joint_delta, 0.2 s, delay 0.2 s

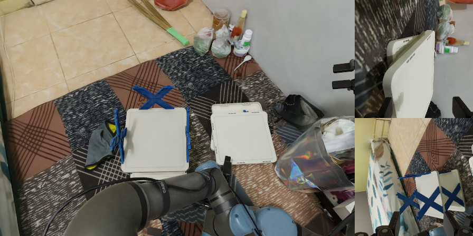R joints -126 -81 -82 -135 147 -31, 322 -427 526, 31 81 -50, -18 -46 -87, 57. L joints -161 -114 -112 -162 -133 65, 238 -220 99, 87 -36 -33, 33 -5 94, 76. Camera 27 -3 943, 46 -4 -89, -9 -100 0

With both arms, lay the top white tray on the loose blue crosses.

R500500500500500500501 L485543509442488490499
